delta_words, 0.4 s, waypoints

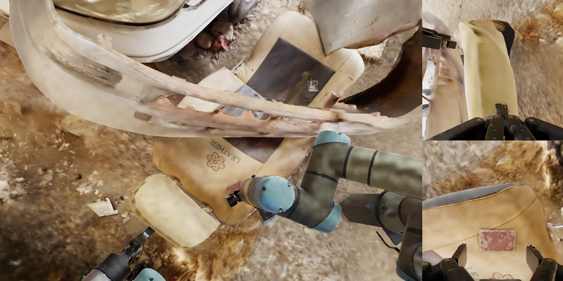R 97 932 19, -13 99 4, -88 -9 -46, 78. L -180 899 -101, 51 61 60, -40 79 -47, 0. Camera 1433, 0 98 19, 100 0 0

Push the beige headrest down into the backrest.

R left 4 down 8 away 4 tipnear 3 tipright 2 close 1 L right 6 down 5 away 7 tipaway 0 open 1
